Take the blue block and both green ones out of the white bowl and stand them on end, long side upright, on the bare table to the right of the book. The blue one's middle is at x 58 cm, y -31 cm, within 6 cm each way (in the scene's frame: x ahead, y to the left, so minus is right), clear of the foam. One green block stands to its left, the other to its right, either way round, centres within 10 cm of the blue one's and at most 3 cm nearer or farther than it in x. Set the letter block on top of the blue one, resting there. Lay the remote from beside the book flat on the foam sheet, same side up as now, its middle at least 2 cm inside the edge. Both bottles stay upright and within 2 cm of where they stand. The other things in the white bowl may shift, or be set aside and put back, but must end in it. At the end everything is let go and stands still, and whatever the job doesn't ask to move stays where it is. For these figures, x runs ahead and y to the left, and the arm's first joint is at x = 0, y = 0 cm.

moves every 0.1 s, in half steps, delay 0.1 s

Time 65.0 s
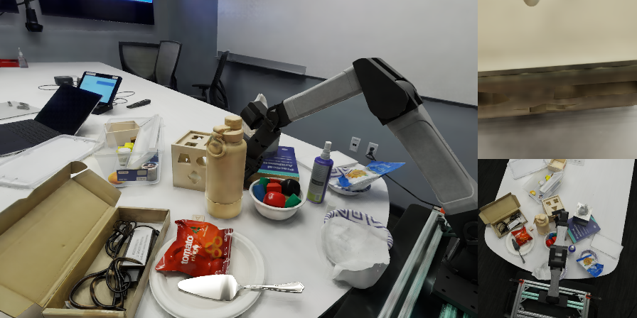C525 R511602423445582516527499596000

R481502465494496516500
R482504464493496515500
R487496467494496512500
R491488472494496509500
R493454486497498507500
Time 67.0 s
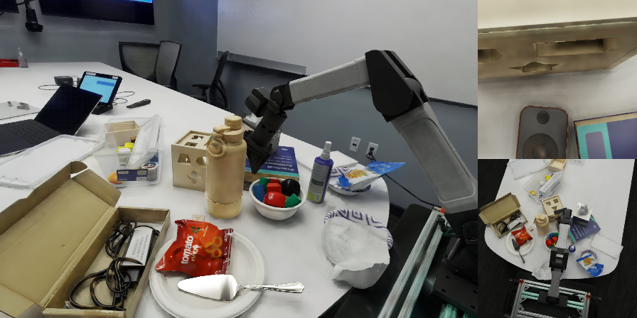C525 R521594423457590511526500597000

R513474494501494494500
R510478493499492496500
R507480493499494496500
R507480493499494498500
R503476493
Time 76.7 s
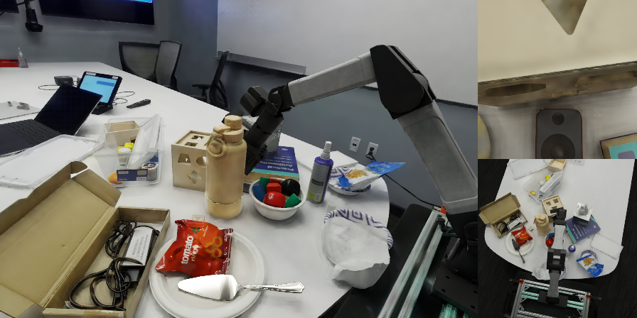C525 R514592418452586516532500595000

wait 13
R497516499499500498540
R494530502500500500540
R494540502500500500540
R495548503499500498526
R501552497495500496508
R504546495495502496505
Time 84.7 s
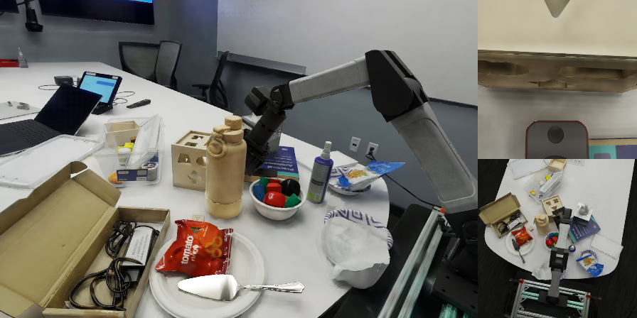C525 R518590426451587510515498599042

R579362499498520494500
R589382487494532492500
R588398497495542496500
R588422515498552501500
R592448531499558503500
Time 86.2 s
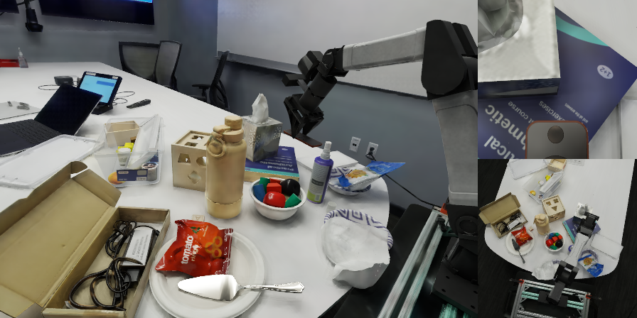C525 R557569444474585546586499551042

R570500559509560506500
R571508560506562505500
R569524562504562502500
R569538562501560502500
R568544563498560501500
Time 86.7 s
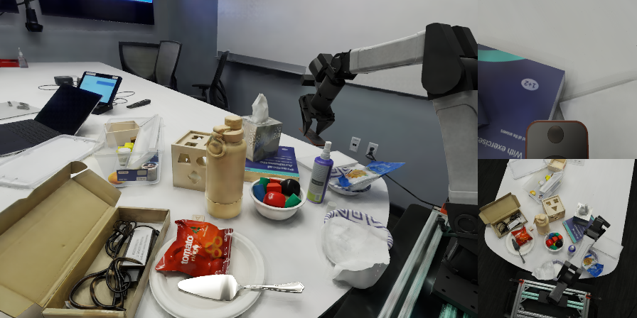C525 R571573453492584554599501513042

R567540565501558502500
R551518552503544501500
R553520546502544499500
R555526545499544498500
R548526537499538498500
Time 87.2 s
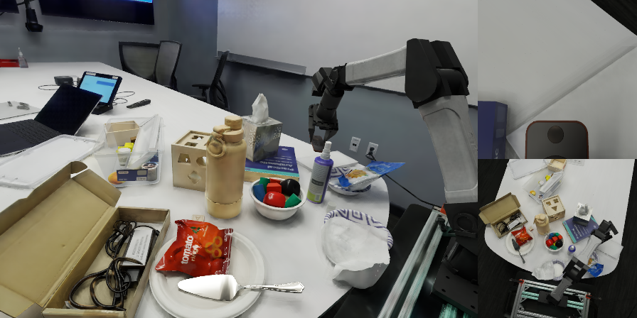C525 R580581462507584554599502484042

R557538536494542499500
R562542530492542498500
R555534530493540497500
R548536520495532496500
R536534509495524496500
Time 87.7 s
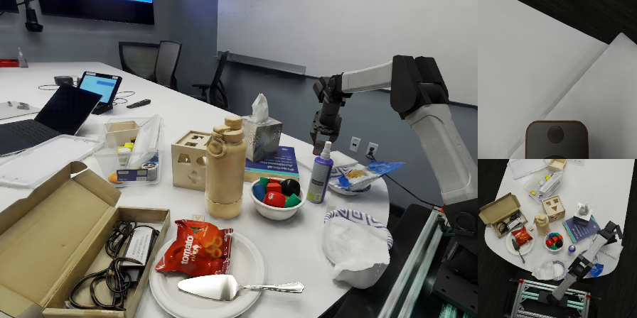C525 R587588469517585549593502464042

R526532506495518496500
R522528507498514497500
R520522508498512497500
R521516510499510496500
R522518511499510496500
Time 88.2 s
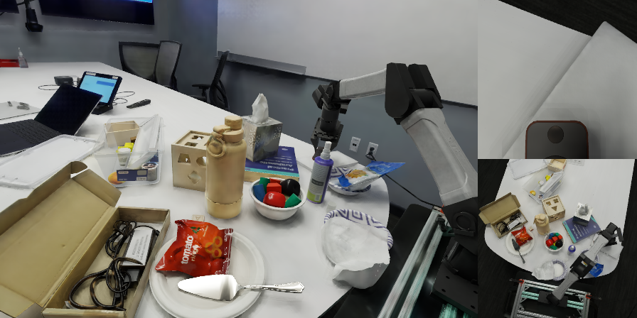C525 R589595469521587545590501457042

R522518511499508496500
R522514511501508497500
R521510512501508497500
R518504512503508498500
R516500513503506498490
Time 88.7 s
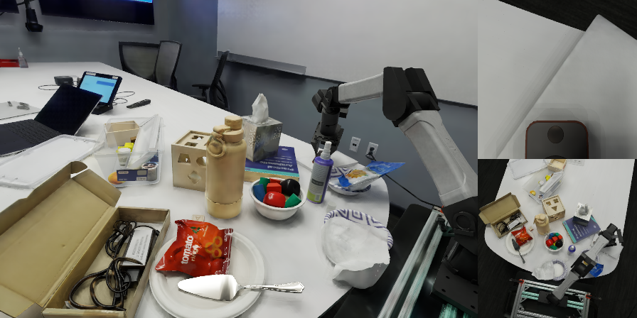C525 R590598469523587543589500454042

R514498510503504498504
R514498510
R514498510
R514500510
R513500508
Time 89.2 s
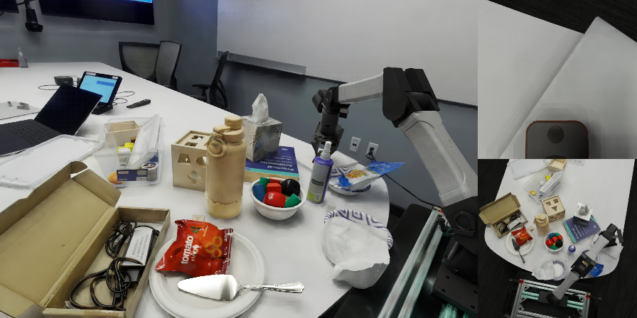C525 R590598470523587544588500453042

R510500508
R503500505
R498498504
R497498502
R497498502
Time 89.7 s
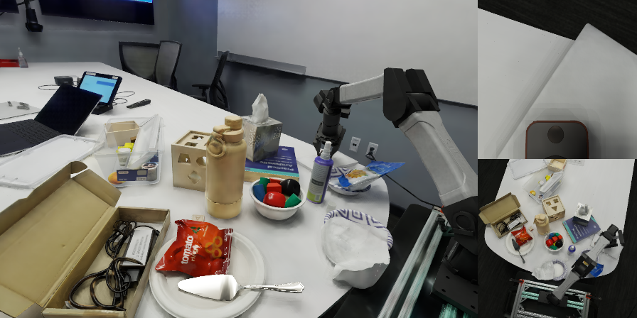C525 R592598471525586544588499452042

hold
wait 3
R499506498497500499500
R499512498
R498514497496500501500
R500518493
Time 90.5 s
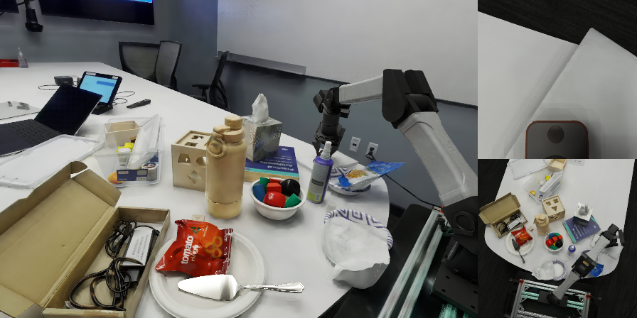C525 R592599472525586544588500452042

R500518493
R498518494
R498520494
R499518496
R500518493
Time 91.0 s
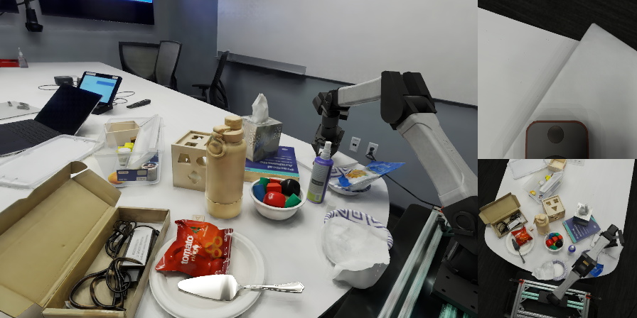C525 R592601472525586544588500452042

R500516490
R500514490
R499514488
R499514488
R499514488
R500512490
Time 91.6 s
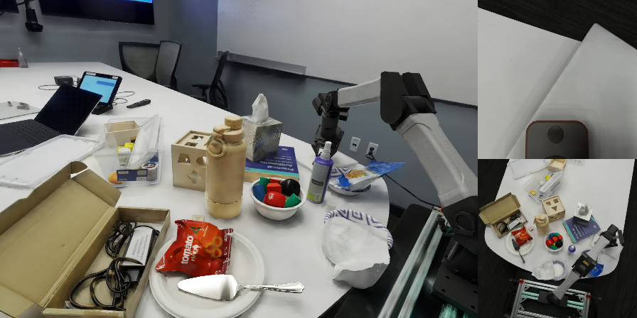C525 R592602472525586544588500452042

R500510490
R500508490
R500500500500500500500
hold
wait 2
R500500500500500500517
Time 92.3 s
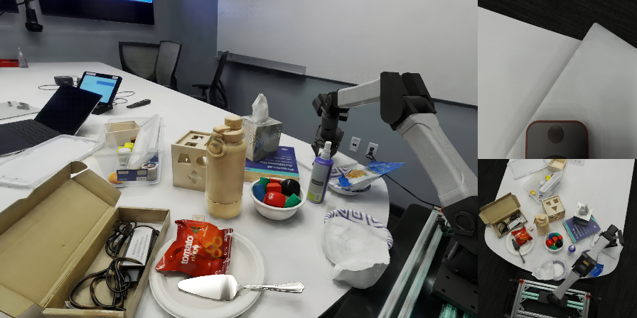C525 R592602472525586544588500452042

R500500500500500500517
R500500500500500500512
hold
hold
hold
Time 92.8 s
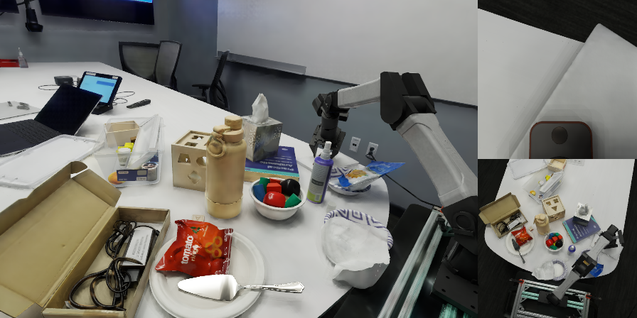C525 R592602472525586545588500452058

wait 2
R488460486498492501500
R475420474497484502500
R459414458495470506500
R442408448495458511500
R430414448500448514478
R428422455501444516478
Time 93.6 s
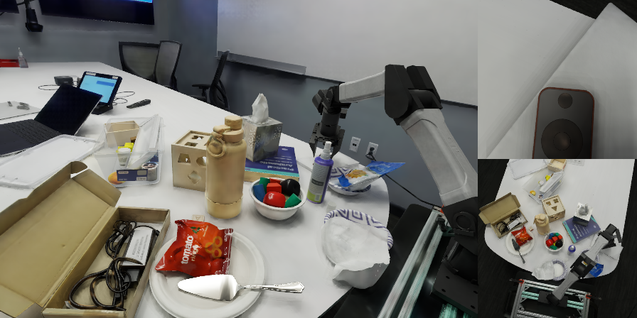C525 R588597465518590541592499462052

R430430458504444517490
R429432464505442518509
R429430461506442520500
R429426461510442522500
R430424458512442521500
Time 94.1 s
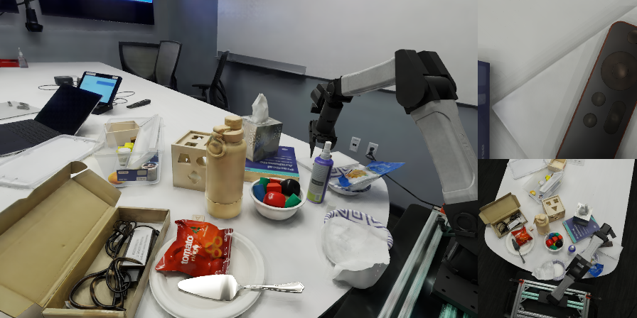C525 R578592453497593536600506492035

R432424457513442523500
R433424459513442523500
R433426456513442523500
R435428452513442523500
R436428447510442522500
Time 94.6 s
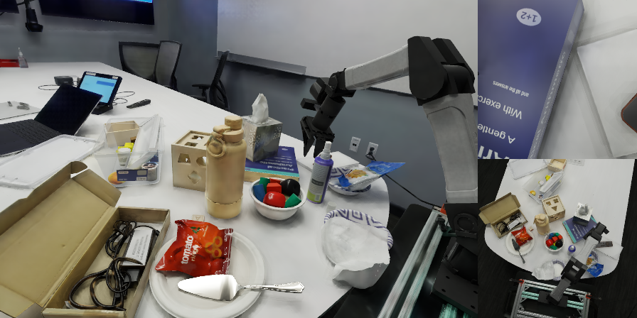C525 R567585440474592528595519526035

R439430443510442522500
R442432438510442522500
R447436430509442523500
R450438428509442523500
R452438426507442524500
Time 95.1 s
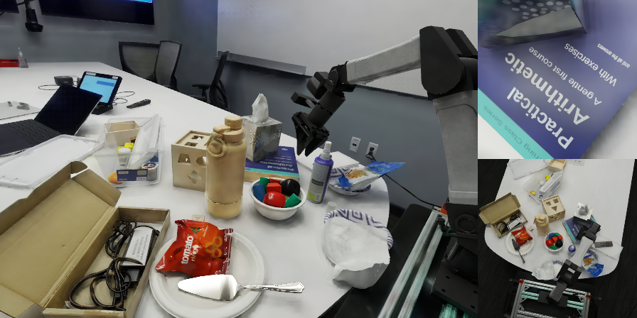C525 R557579428455588515578530555035

R454440423507442524500
R455442421508446526500
R462446427509450523500
R469450441509458520500
R469462458510468518500
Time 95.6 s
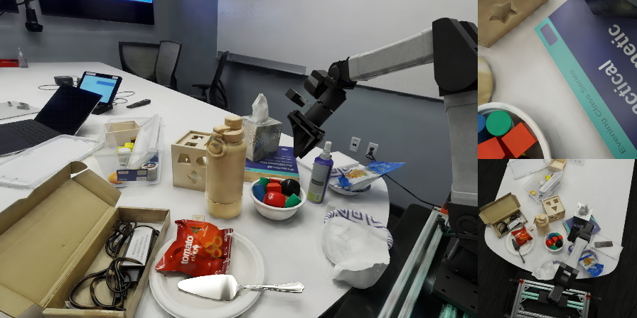C525 R550575416444583500557539573035

R470472470510476515500
R471480476509482513500
R471478486512486514500
R472476495514488513500
R472474502515490514500
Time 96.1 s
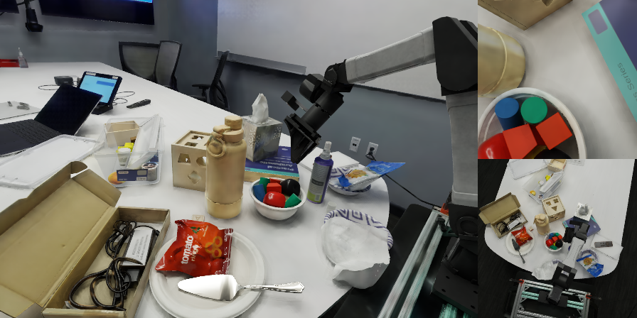C525 R547577408441580491546543578035

R472472502515490514500
R472474502515490514500
R474474501514490513500
R479472505515492511500
R481472508515494511500
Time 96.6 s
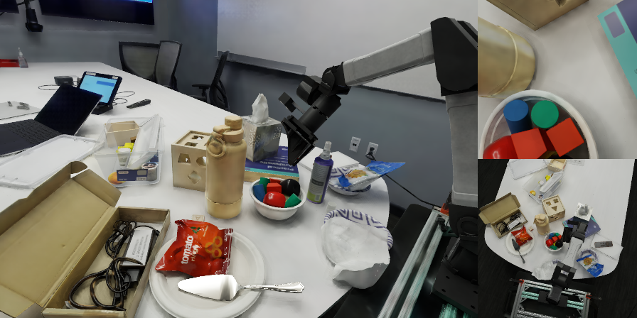C525 R544577407440579489543544579035

R485472510514494510500
R485470510514494510500
R485468510514494510500
R485468510514496510500
R487470509511496509500
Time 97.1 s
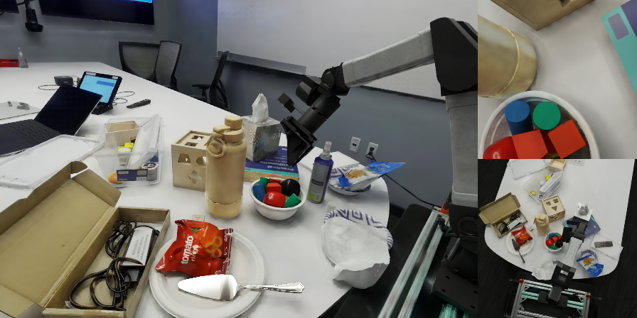C525 R544577407439579489542543580035

R490474510510498508500
R495484506506498505500
R496494505
hold
hold
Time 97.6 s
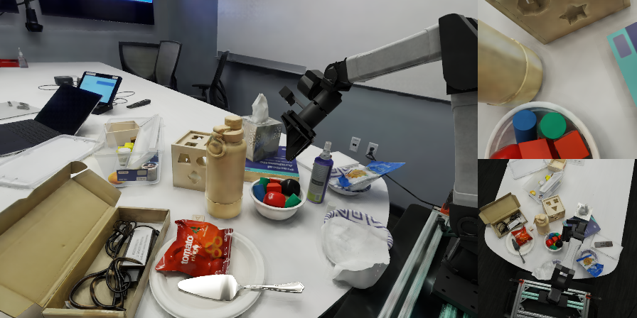C525 R542574408436577492539541583035

hold
R474510511503500501510
R449518518504500502510
R442524521505500504505
R448546516500502500490
R466560507495506496491
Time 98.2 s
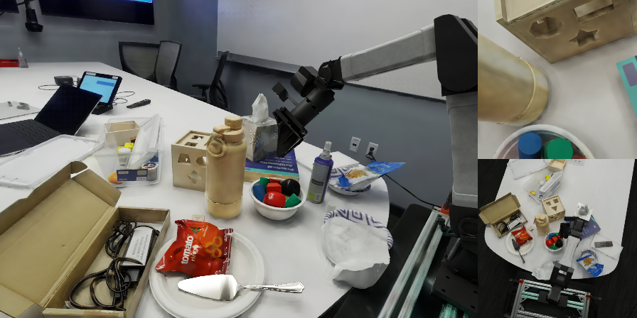C525 R534573409433574494534538586038

R476560504493508493500
R483550504494508492500
R493550500494506492500
R501552497493508490500
R504554495492508488500
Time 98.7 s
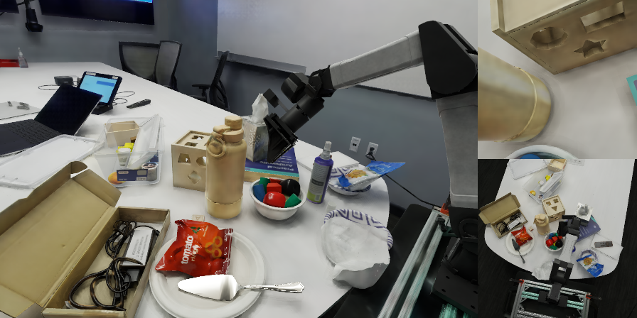C525 R529577410432573493533539586036

R506560491491508487500
R508564487488506486500
R511566485488506486500
R513562486488506486500
R514556488491506487500
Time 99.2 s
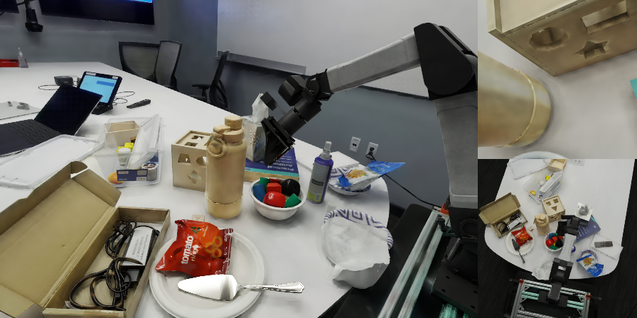C525 R528580409432573493534539586036

R512550492491506487500
R513548494491506487500
R514546495491506487500
R514546495492506488500
R514544495492506488500
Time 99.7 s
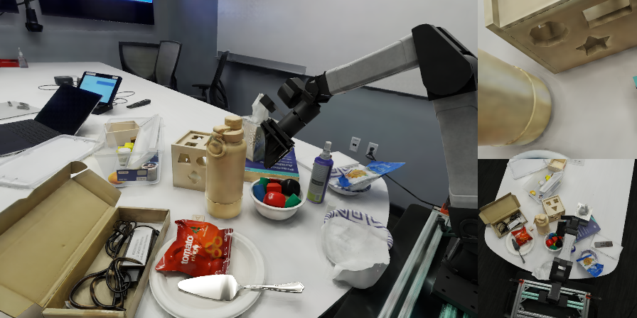C525 R528581408433574492534540585036

R514538495493506490500
R511526495494504492500
R506512498
hold
hold
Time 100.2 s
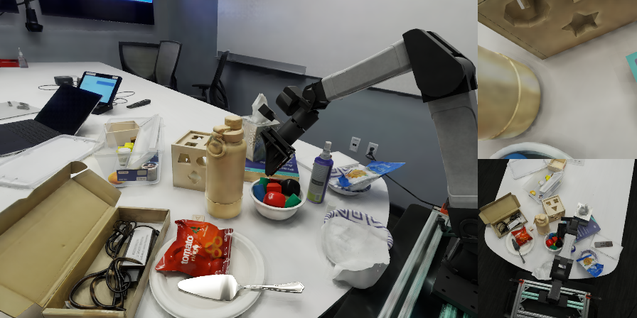C525 R530586407437577492538540583036

hold
R496500498
R495504496
R492508496
R489510495
R488512494
R488514494
R489514495
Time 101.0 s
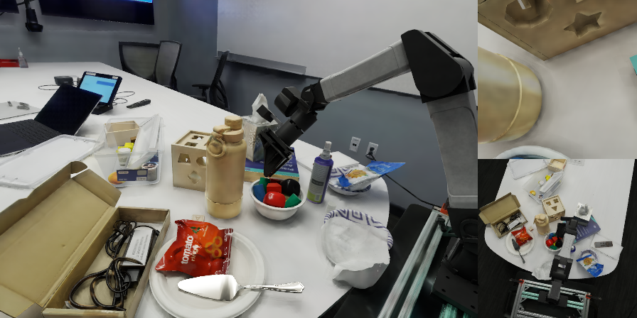C525 R528587406437577491538541583036

R488514496
R488514496
R489514495
R492510496
R494506499
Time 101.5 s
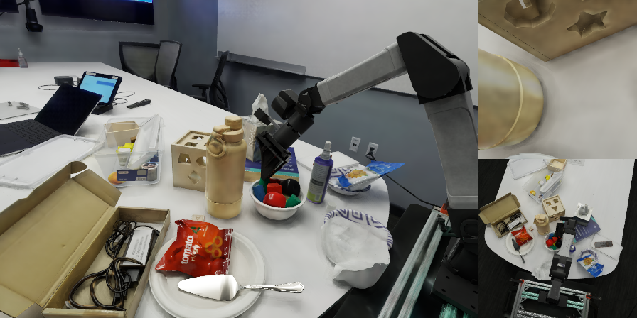C525 R527589406437577491538541583036

R496504501
R498504501
hold
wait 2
R499504498
R498506497
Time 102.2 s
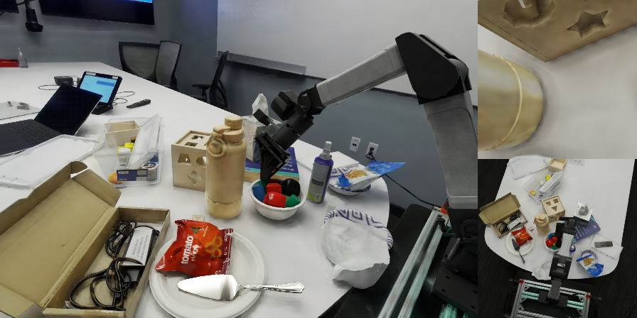C525 R527590406437577492538541583036

R498506497
R501506497
R502504496
R502504496
R502504496
R502504496
R502504496
R502504496
R502504496
R504504495
R500500500500500500500
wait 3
R503502498
R507502495
R507502495
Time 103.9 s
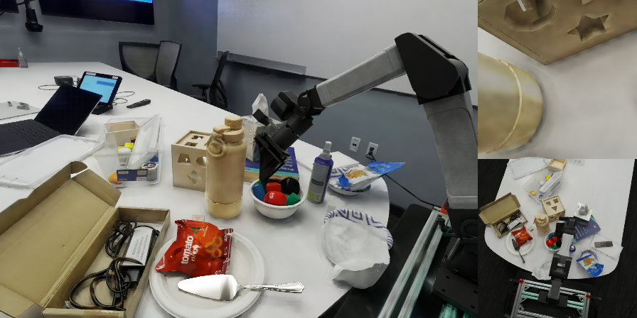C525 R526590406436576492538540584036

R500500500
R500500500
hold
hold
R498498501500500500481
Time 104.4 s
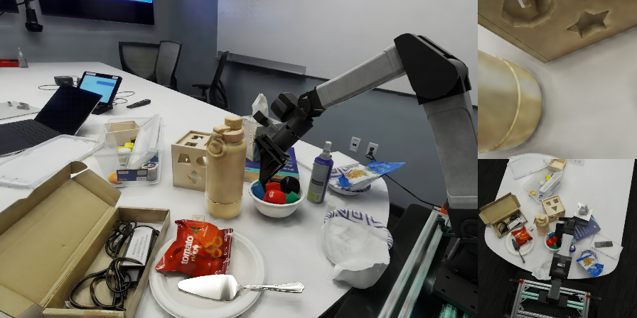C525 R526591406436576492538540583036

R498498501500500500481
R498496501501500502490
R499494503501500502492
R499492506502500503492
R499492506502500503492
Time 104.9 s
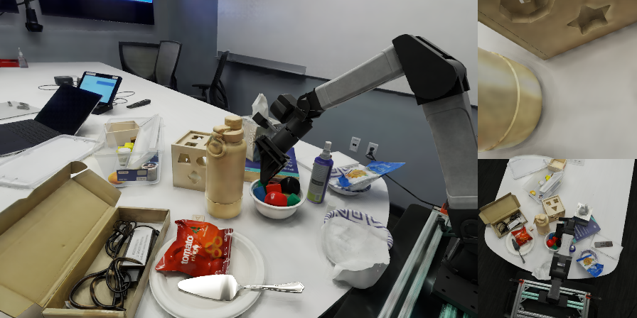C525 R526592405437577491538541583025

R502478513
R506466523
R504444527
R502424528
R499404520
R499392506
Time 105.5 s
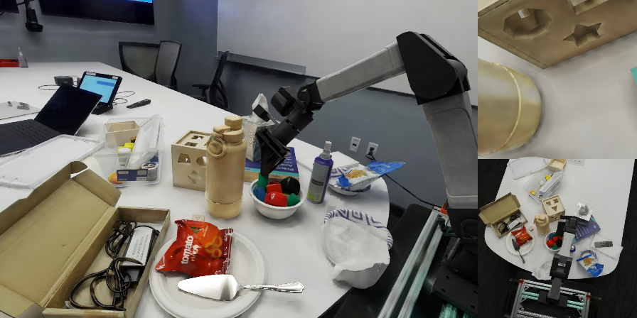C525 R526586408436577492539540583025

R501414497
R504440492
R509462489
R509468492
R504466495
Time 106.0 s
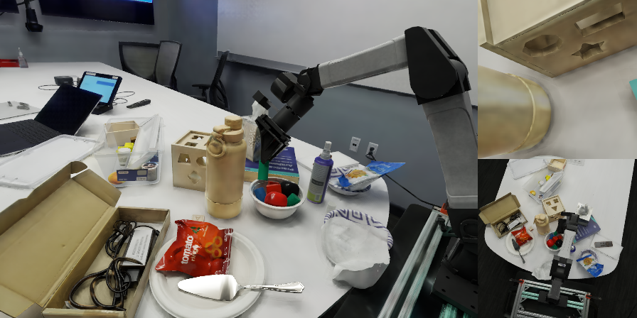C525 R526578409438578491540541582025

R502464499503498505490
R499466498506498505490
R497470502506498505490
R495480503503498505490
R495492503
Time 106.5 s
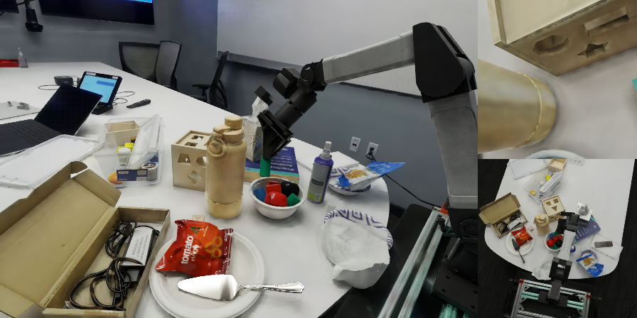C525 R526574409436577493538540584025

hold
R500506500
R500508500
R500508500
R500506500
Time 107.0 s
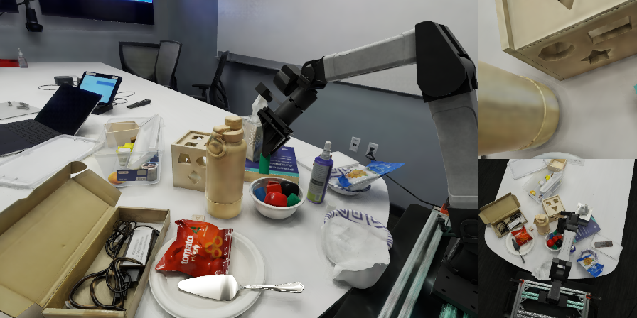C525 R526573409436576492537540584025

R501506502
R501506502
R500506500
R501508502
R500508500
R500508500
R501508502
R500506500
R500504500
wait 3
R515502529505506497490
R530502554509512496490
R543504577513518494490
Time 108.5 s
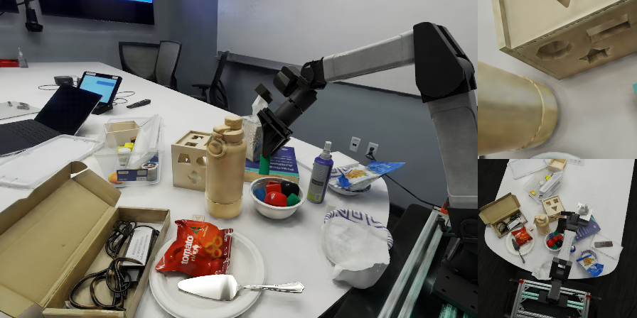C525 R526574410436576492538540583025

R542504568513516494490
R541504569513516491490
R540504572515516490490
R541504581516518489490
R536506563515514490490
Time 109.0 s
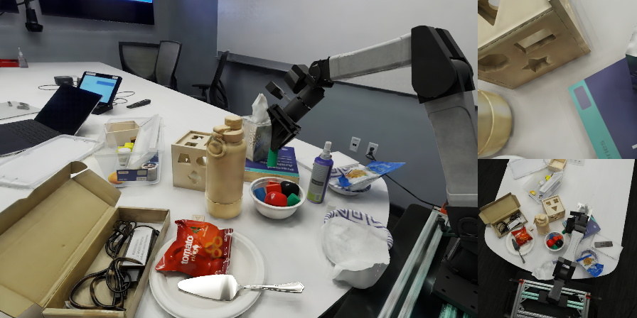C525 R535574425437578505549534580025

R545506566514516488490
R548506569514516488490
R550506580516518489490
R544504564514516488490
R549506564514516488490
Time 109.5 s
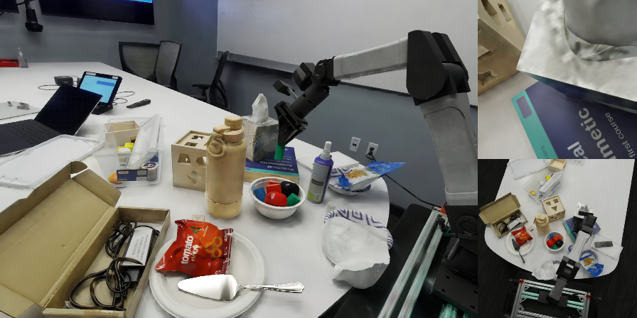C525 R542574436441579516557527577025

R548504569515516487490
R553504577516518489490
R546502563515516490490
R552502564514516488490
R553502570516518489490
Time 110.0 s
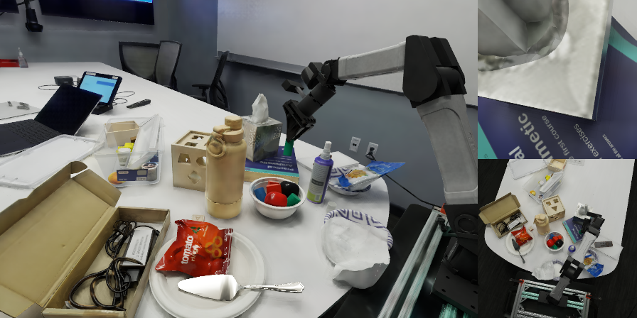C525 R553575449448581527567519572025

R557500579516518489490
R549502564515516490490
R553502566515518490490
R555504566515518487490
R561504577518520487490
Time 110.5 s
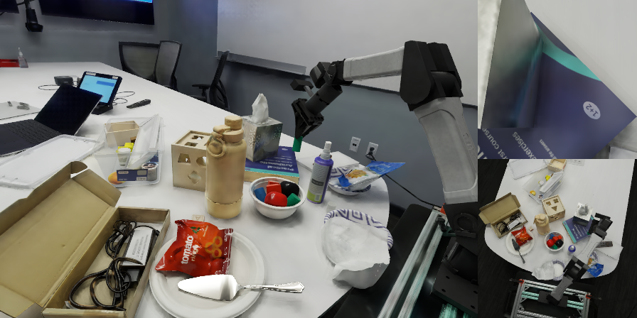C525 R562576460455581537575512565025

R549502564516516489490
R556504563516518489490
R560504566516518489490
R563504578519520489490
R554502565518518490490
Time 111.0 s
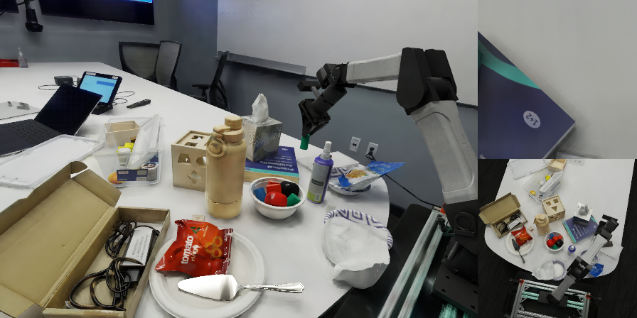C525 R572578471463580547582504558025

R559504564516518489490
R560506566518518487490
R566506574520520486490
R555506562516518489490
R562506562516520489490
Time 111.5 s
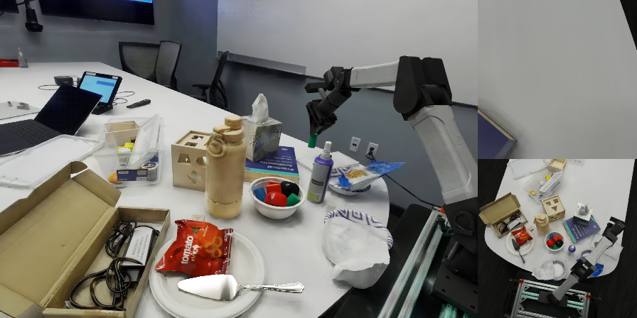C525 R583581481472578556587497549025

R564506565518520487490
R567506568521522488490
R558504560518518487490
R542514551515514490490
R526518545512510492490
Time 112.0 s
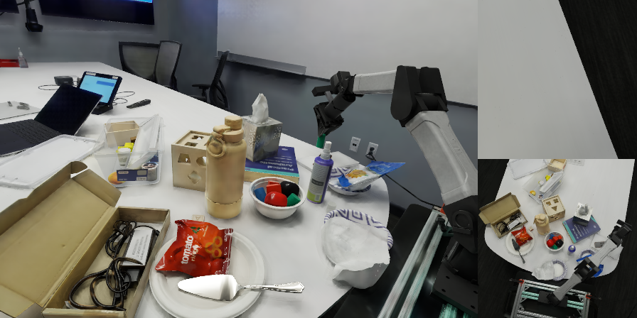C525 R593583490481576563591490540025

R515522539510508493490
R511522534508506494490
R509518528508506494490
R508510526508506494490
R508504526509506496490
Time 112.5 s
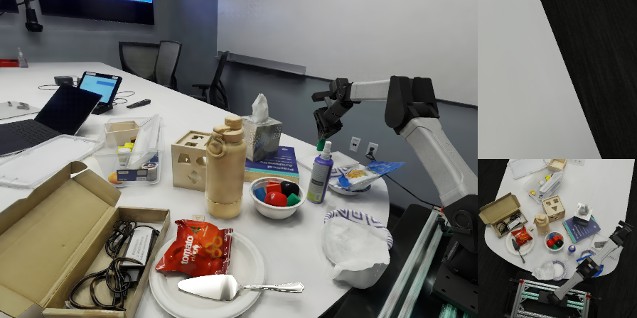C525 R595589494484575564592488537025

R508502526509506496490
R509504523508506497490
R509506523507506495490
R510504518507506495490
R511502512505506497490
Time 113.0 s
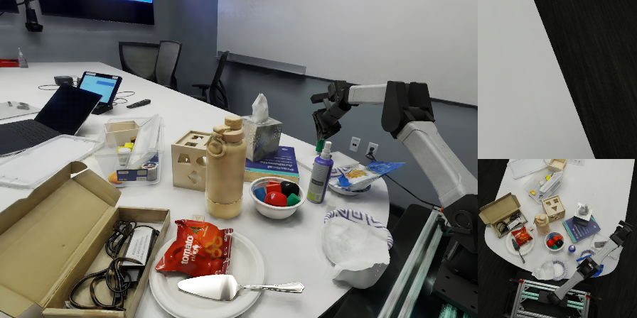C525 R595591497485573566592486536025

R510500508505506497490
R510500508503504498490
R509500506502504496490
R509502506502504496490
R508502504
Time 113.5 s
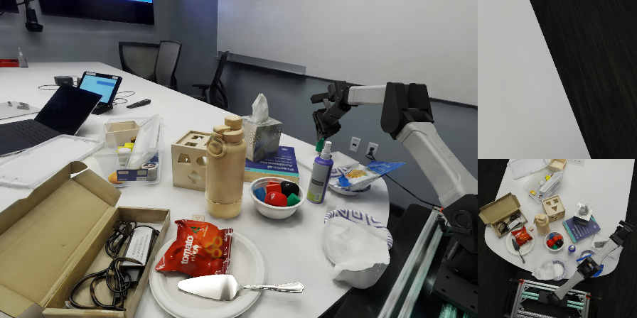C525 R596591498486573567593486535025

R505502504
R502502503
hold
R500504500
R499504498
